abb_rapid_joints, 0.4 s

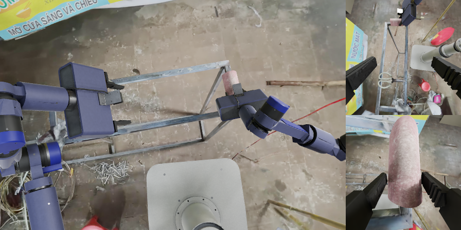R joints -36 82 37 -102 21 109 48, 537 -121 1025, 56 -4 -83, 11 -99 13, 48. L joints 2 77 -61 -89 -90 117 7, 462 223 1302, 8 -54 -84, -99 -13 -1, 81. Camera 306 111 1952, 18 -1 -98, -8 -100 0
T_ROB_R: MoveAbsJ [-35.6,82.4,36.7,-101.8,20.5,109.4,48.0], vmax, fine, tool0;
T_ROB_R: g_MoveTo 48.5;
T_ROB_L: MoveAbsJ [2.0,77.4,-60.6,-88.6,-90.2,117.0,7.0], vmax, fine, tool0;
T_ROB_L: g_MoveTo 81.5;

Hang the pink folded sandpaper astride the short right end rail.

T_ROB_R: MoveAbsJ [-36.7,81.8,36.2,-101.7,20.0,107.8,48.2], vmax, fine, tool0;
T_ROB_R: g_MoveTo 43.5;
T_ROB_L: g_MoveTo 81.6;
